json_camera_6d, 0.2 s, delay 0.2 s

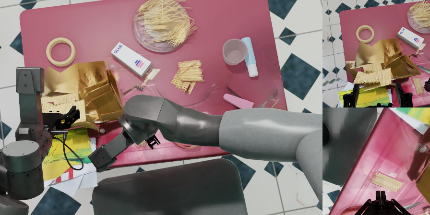R -39 70 1144, 0 19 98, -58 -80 15, 0. L -232 8 985, 3 -37 93, 100 -1 -3, 70. Camera 1164, 0 -19 -98
{"right": {"position": [-0.039, 0.070, 1.144], "rotation": [-0.813, 0.572, -0.108, -0.582, -0.799, 0.152], "gripper": 0.000}, "left": {"position": [-0.232, 0.008, 0.985], "rotation": [-0.017, -0.927, -0.374, 0.999, -0.005, -0.034], "gripper": 0.070}}

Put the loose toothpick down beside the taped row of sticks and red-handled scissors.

{"right": {"position": [-0.042, 0.076, 1.153], "rotation": [-0.812, 0.573, -0.112, -0.584, -0.798, 0.152], "gripper": 0.000}, "left": {"position": [-0.232, 0.008, 0.985], "rotation": [-0.017, -0.927, -0.374, 0.999, -0.005, -0.034], "gripper": 0.070}}
